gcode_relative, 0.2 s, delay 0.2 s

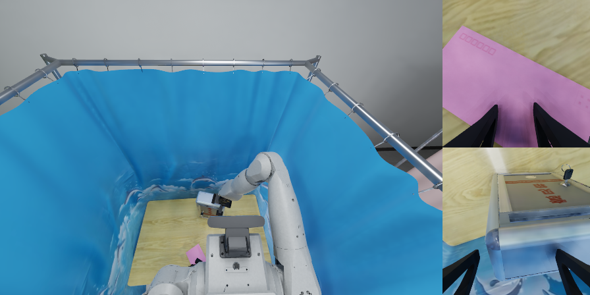R 504 23 291, 24 10 -97, 23 96 16, 89. L 159 175 15, 56 -30 -77, -47 -88 0, 42. Camera -42 67 1440, 69 -4 -72, -2 -100 3

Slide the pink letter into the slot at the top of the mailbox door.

T1 G91 G1 X0.0 Y0.0 Z0.0 A0.0 B0.0 C0.0 S89.1
T2 G91 G1 X-1.7 Y-1.5 Z26.3 A-0.2 B0.1 C0.5 S42.3
